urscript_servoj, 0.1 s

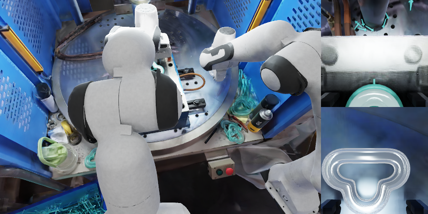R joints 25 44 -19 -106 23 145 136, 622 -233 22, -2 0 -100, -99 16 1, 77. L joints -7 29 -10 -99 6 127 31, 640 124 192, 0 0 -100, -10 -100 0, 78. Camera 16 252 919, 46 -14 -88, -28 -96 0
servoj([0.4406, 0.7608, -0.3273, -1.8576, 0.3939, 2.5393, 2.3780]) # right
rq_move(4) # right
servoj([-0.1248, 0.5106, -0.1720, -1.7281, 0.1097, 2.2240, 0.5412]) # left
rq_move(0) # left

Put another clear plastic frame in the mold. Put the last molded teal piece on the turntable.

servoj([0.4231, 0.7917, -0.3118, -1.8251, 0.4049, 2.5509, 2.3742]) # right
rq_move(1) # right
servoj([-0.1271, 0.5306, -0.1705, -1.7110, 0.1154, 2.2300, 0.5376]) # left
rq_move(1) # left
